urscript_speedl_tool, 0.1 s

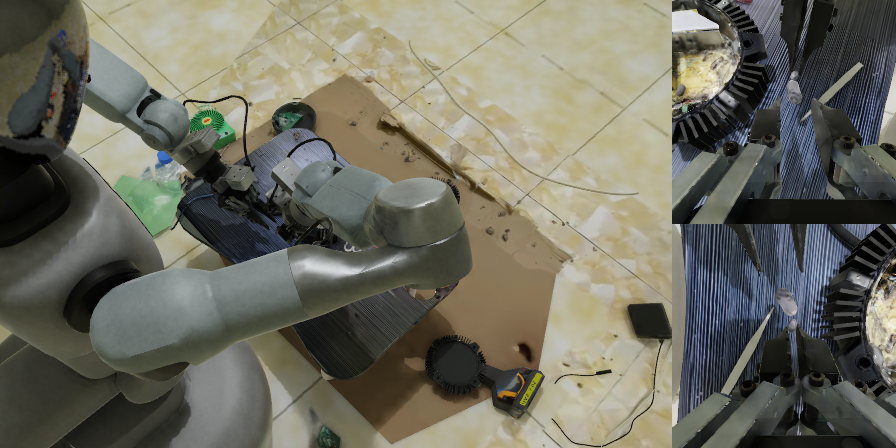R -100 1118 697, -27 93 26, 68 -1 73, 5. L -138 1101 720, 66 67 -34, -46 0 -89, 20. Camera 1187, 0 84 55, 100 0 0

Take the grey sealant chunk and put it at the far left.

speedl(in_tool([0.000, 0.000, 0.000, 0.00, 0.00, 0.00]), a=5) # right
rq_move(255) # right
speedl(in_tool([0.000, 0.000, 0.000, 0.00, 0.00, 0.00]), a=5) # left
rq_move(199) # left
